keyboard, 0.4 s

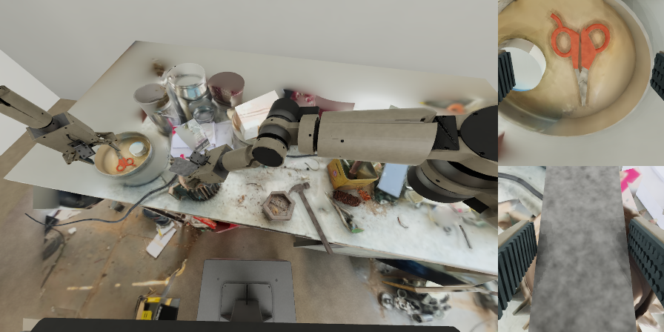R -171 443 220, -66 71 25, 36 1 93, 54. L -475 458 281, -13 98 16, -77 0 -63, 75. Base. Head 0 62. Camera 572, 1 88 47, 100 -1 0

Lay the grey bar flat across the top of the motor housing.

R> a1 f19 s1 z16
